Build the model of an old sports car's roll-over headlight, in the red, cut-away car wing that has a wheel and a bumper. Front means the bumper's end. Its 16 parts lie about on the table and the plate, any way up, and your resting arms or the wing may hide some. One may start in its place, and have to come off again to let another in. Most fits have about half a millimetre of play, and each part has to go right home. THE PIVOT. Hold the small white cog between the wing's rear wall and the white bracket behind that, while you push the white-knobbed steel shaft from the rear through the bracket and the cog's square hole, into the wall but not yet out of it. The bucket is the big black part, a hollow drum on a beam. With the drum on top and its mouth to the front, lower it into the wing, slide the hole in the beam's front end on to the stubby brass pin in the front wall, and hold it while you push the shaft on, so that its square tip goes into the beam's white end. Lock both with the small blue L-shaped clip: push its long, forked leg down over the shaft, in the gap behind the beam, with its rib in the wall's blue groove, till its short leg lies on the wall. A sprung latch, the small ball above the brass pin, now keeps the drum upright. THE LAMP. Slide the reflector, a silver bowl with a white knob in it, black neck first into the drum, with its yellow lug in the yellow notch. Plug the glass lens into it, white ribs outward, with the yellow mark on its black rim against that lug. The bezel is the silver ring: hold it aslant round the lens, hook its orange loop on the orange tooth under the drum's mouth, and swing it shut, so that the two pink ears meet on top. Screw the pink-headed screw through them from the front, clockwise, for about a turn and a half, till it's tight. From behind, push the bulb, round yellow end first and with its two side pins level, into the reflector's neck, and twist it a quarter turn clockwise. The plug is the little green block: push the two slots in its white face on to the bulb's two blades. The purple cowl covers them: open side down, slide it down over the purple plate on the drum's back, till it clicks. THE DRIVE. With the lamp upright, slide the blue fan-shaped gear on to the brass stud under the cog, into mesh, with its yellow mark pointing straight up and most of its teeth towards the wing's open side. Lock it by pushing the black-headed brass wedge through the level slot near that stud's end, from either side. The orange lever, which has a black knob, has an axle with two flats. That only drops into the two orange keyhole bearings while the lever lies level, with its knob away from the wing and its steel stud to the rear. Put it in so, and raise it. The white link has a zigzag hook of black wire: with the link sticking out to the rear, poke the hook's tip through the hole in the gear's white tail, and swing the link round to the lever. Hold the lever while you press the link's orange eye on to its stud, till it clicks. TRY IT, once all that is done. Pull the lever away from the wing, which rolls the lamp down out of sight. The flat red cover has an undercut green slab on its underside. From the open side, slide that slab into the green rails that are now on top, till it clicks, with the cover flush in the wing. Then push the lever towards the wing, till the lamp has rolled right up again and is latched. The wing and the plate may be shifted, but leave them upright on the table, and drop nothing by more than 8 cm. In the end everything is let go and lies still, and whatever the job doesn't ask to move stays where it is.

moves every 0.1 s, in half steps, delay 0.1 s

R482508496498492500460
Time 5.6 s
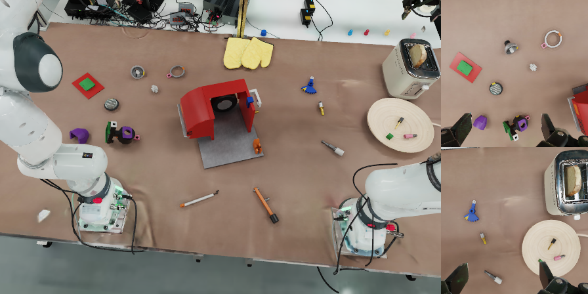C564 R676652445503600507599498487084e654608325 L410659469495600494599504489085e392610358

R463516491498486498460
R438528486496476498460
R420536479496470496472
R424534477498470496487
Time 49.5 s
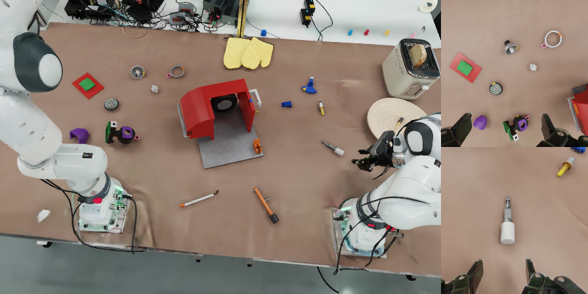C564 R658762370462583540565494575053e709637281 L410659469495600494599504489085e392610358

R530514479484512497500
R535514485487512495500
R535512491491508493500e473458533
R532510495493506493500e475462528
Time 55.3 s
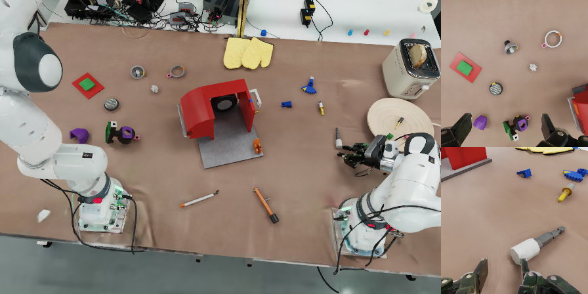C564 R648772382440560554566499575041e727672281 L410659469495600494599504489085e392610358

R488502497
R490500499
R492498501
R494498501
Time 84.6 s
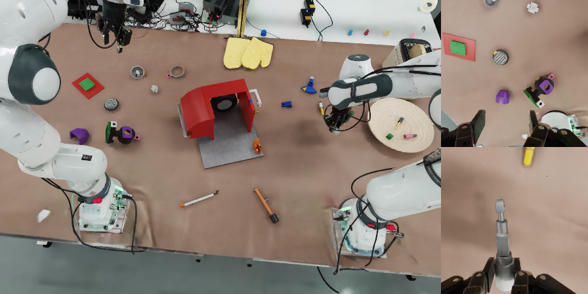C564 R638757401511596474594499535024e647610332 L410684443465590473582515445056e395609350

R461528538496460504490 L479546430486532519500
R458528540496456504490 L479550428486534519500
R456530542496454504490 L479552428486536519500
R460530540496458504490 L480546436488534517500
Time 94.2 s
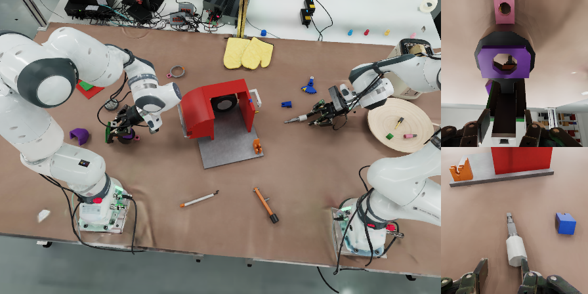C564 R616773423422562492490501600042e678632362 L395745397416553487516501401044e404611356

R479496510507504509500
R481492512507504509500
R483490512507504507500
R483490512507504507500
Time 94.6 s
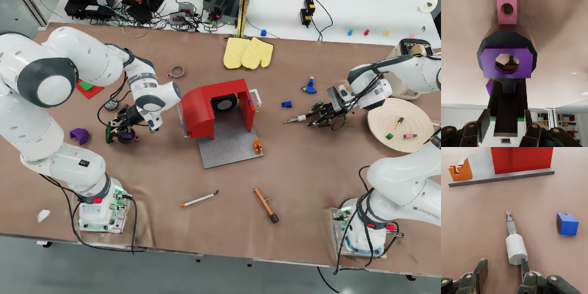C564 R615773423422562492490501600042e678633363 L395745397416553487516502401044e404611356

R485490511507504507500e520508498
R485490509507504507500e520508498
R485490509505504510500
R486490505505502510500
R488490505505502508500
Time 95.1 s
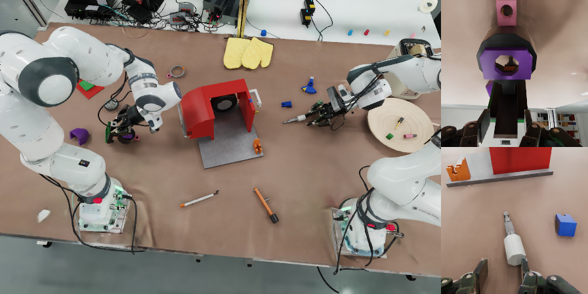C564 R615773424422562493491501600042e679634363 L396746397416553487516501401044e404611357

R488490505505502508500
R488490505505502508500
R488490505505502508500
R488490505505502508500
R488490505505502508500
R490490505505502506500
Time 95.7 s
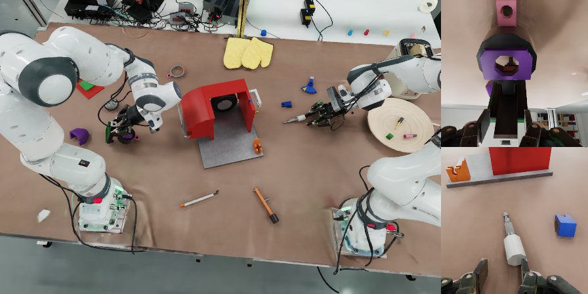C564 R614773424421561493491501600042e680634363 L396746397416553487516501401044e404611357

R494492505505502506500
R496494504
R496496502
R496496502
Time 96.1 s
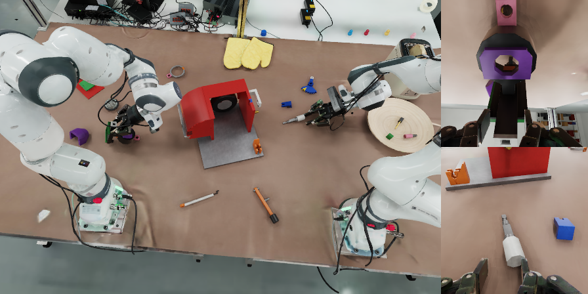C564 R614773424420560494492500600042e681634363 L395745397416553487516501401044e404611357

R496496502
R496496502
R498496502
R498496502
hold
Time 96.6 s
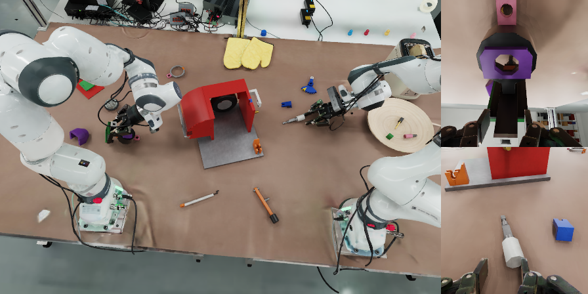C564 R613773424420559494492499600042e681635363 L395745397416552487516501401044e404611357

hold
R504494500502500500512 L500498500500500498460
R510490501502500500512 L500498500498500498460
R511484505500492500512 L500486500498500498460
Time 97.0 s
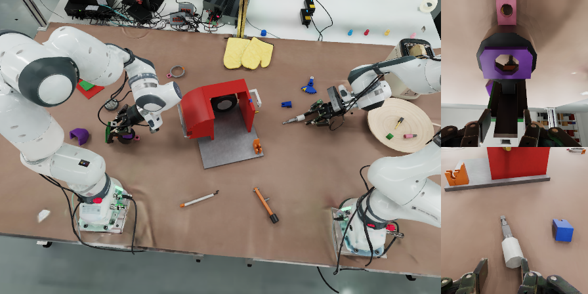C564 R614772424420559495492499600052e681635363 L395745397416552487516501401027e404611357

R509480507496486498500 L500474500498500498473
R505474512494474499500 L504452500498500498474
R503472516488466497500 L506432499498500498474
R503482514487474495500 L506438497
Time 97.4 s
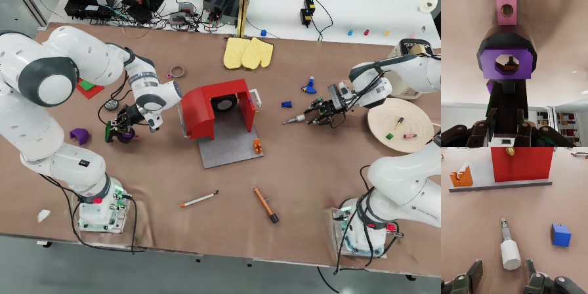C564 R614769426420558488484498599054e681635363 L395743398415551487516501401026e404611355

R501490512487478495500 L509434493
R501500506489482495500 L511436487
R504502500487484495500 L510438483
R506504501489486495500 L510442483
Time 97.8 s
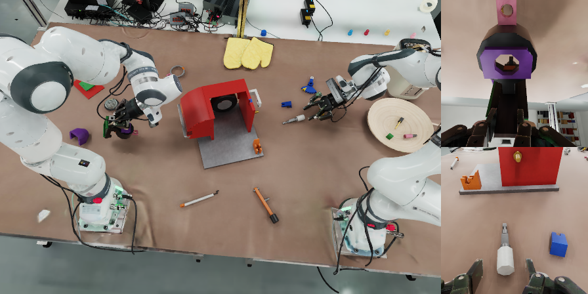C564 R613767428421558481476499597054e680636365 L396737399415551487516502401026e402610351

R508504499489490495500 L511452485
R508504499489492495500 L511460485
R508504495491494495500 L510464483
R508504495491494495500 L510464483
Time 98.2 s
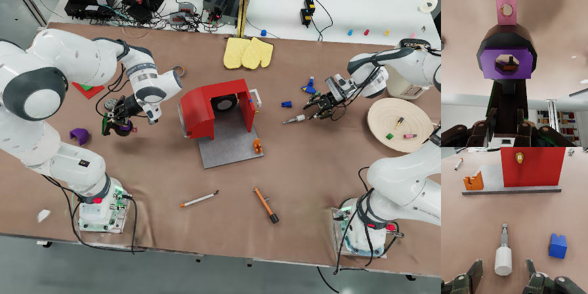C564 R613767429421558478474500596054e680637366 L396732400415552487516502401026e401609347

R507504493491494493500 L510464483
R507504493491494493500 L510462483
R507504493491494493500 L510466483
R507504493491494493500 L508472483
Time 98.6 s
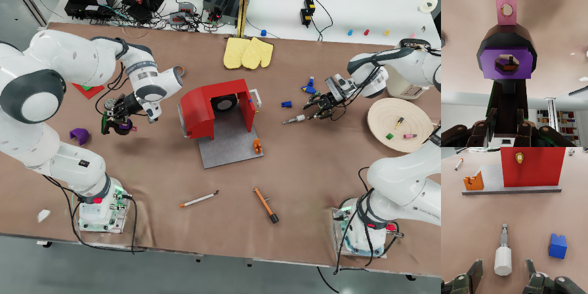C564 R613767429421558478473500596054e680637366 L397729400415551487517502401026e401608345

R509502493491494495500 L508478483
R508502497493496495500 L508482483
R504500500496498496500 L508484481
L506484481
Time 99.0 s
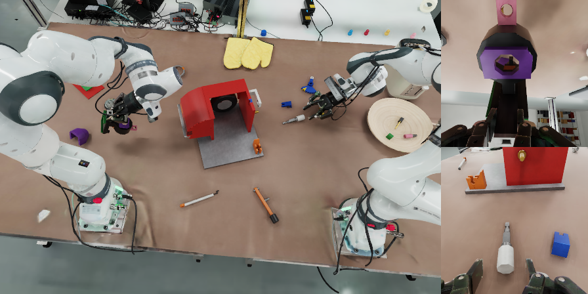C564 R614767428423558476472503596054e679637367 L397728400415552487516503401026e401608344

R504500496 L506484481
R504500496 L506484483
R504500496 L506484483
R504500496 L506484483
R504500496 L506484483
L506484483
L507484485
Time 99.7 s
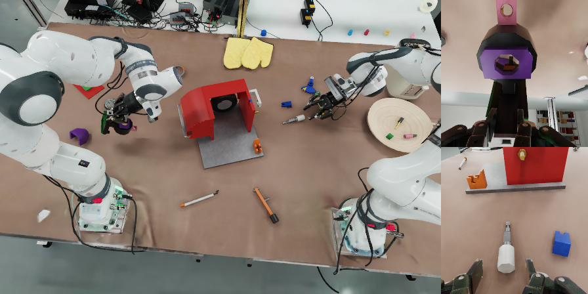C564 R614767428423559475472504596054e679637367 L397728399416552486517501401026e400608344

L503486490
L499492494
L497498494
L495504494
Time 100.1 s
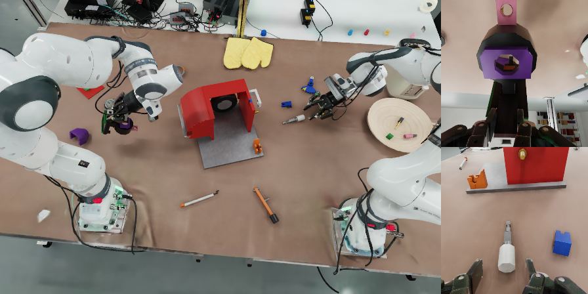C564 R614767428423559474471505596054e679637367 L398725398416553487516501401026e400608341

L495506492
L495506492
L495506492
L495506494
L495506494
L495506494
L498504496
L498504496
L498504496
R496502498500500500492 L498488498499502494490
R492506497500500500492 L500470498497504486490
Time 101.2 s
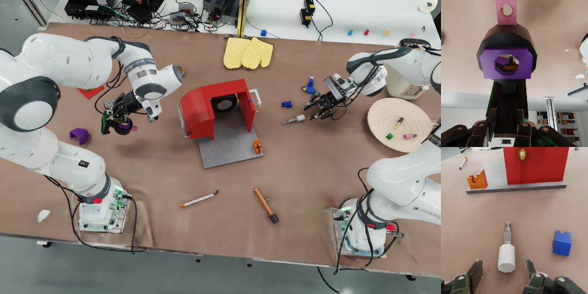C564 R614767428423559474471505596054e679637367 L398725398416553486516500401026e399608340

R486512495500500500492 L507442505494506474490
R479516494 L509420513493508465490
R483516494 L505432514497506470490
R479524492 L514428523497508466490
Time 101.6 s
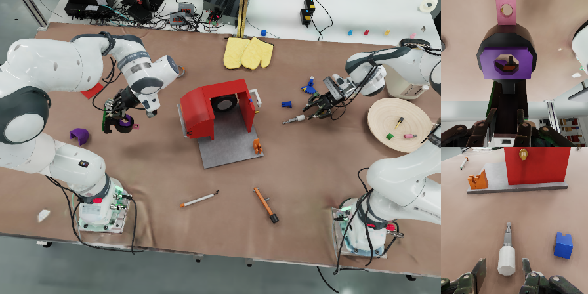C564 R612767427424559473470505595046e678638367 L400717399423563486513493401026e395607330

R475528492 L523430528494510462490
R479528494 L523450526495508468490
R477528494 L532450539493508465490
R478526496 L543452548490508461490
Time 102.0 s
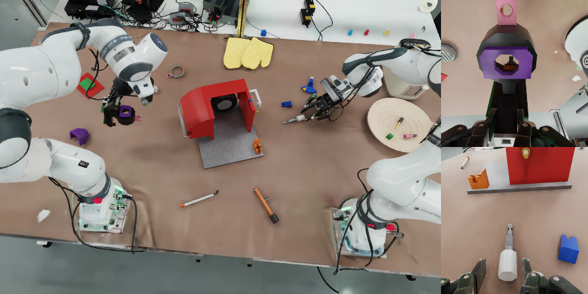C564 R610769426424559472469505595046e677638368 L402709401433573488507489401026e390608319

R482522498502506502500 L538464547491506467490
R486518499502506502500 L548466558493506465490
R488514501502506502500 L554470567491508463490
R488512503502506502500 L550480562493506467490
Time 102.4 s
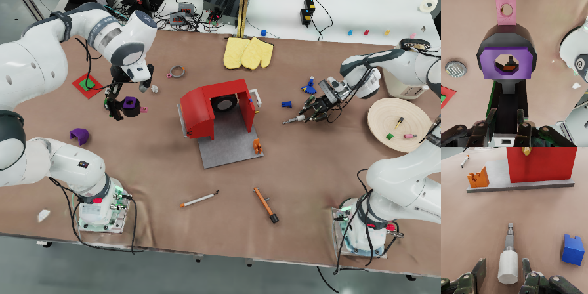C564 R609771425424559472469506595046e677639369 L409701406448584486499483401026e388608318

R490510503502506502500 L557486573493506465490
R490510503502506502500 L564494582491506465490
R490510503502506502500 L562502583491506467490
R490510503502506502500 L567508592489506467490
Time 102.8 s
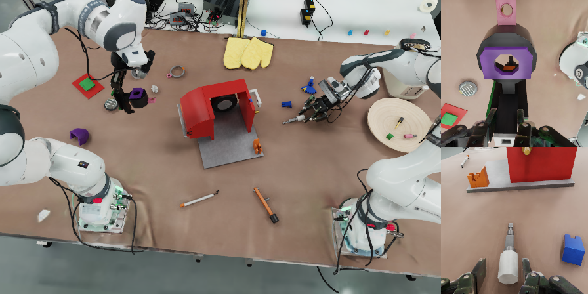C564 R609771425424559472469506595046e677639369 L416697413464592486490481402026e387608320

R490510503502506502500 L572516600487506467490
R488508503502506502500 L569520598487504467490
R490506503 L570526602487504467490
R492502503 L572530606489504467490
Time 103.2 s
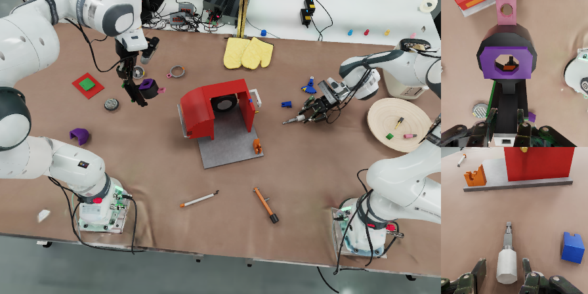C564 R608772426424559474471506596046e677639369 L425696422479596482481478404026e389607329

R496498502 L570532604489504469490
R496498502 L570538606489504469490
R498496502 L570542606489504467490
R498496502 L568546606489502467490
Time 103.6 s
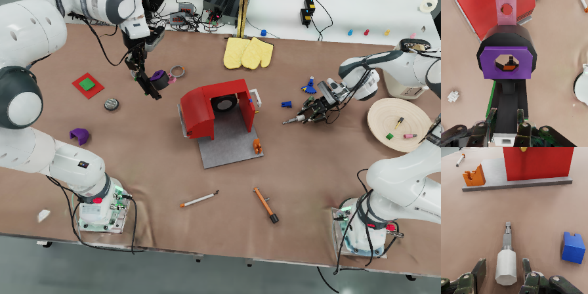C564 R608772426424559474472506596046e677640369 L436698431495597478472477407026e392607340

R498496502 L566554608487502467490
R498496502 L564560609487502469490
R498496502 L562564609489502469490
L560570609489502469490
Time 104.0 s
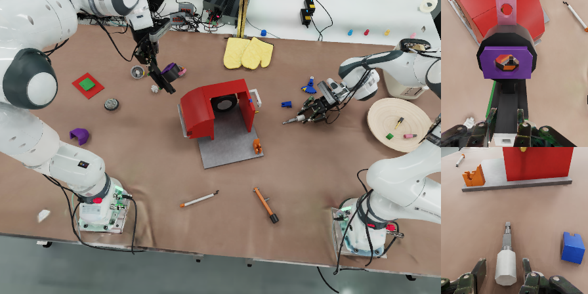C564 R608772426424559474472506596046e677640369 L446702441512595472463478410026e396609352

L556576607489502467490
L554578605487502467490
L550584604487502467490
L548590602487502467490
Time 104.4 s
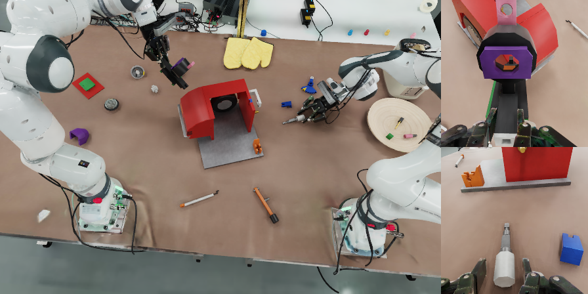C564 R608772426423559474472505596046e677640369 L455707449525591467456481412026e399613364

L545592598487502469490
L545598592487502469490
L542602586485502467490
L540602581485502467490
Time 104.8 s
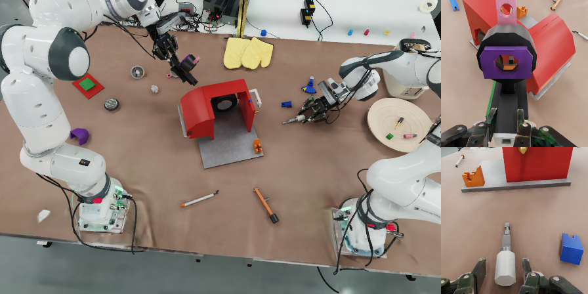C564 R608772426423559475472504596046e678640369 L463716459539584462449485415026e401621377

L533608573483502467490
L529612570483504465490
L524610562483504467490
L519616556483504465490
